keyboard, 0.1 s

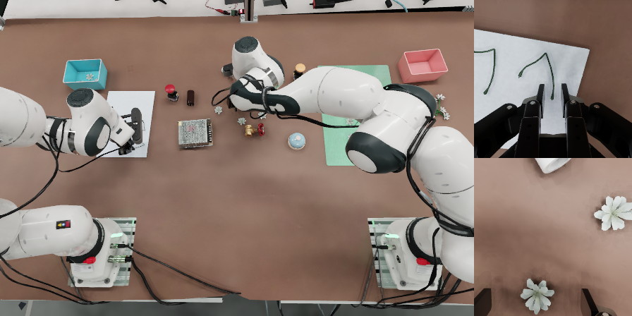R 8 1021 575, 0 100 0, 94 0 33, 88. L -433 994 397, 0 100 0, 15 0 -99, 23. Camera 1032, -3 94 33, 100 3 0

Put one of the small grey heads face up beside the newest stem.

L> x1
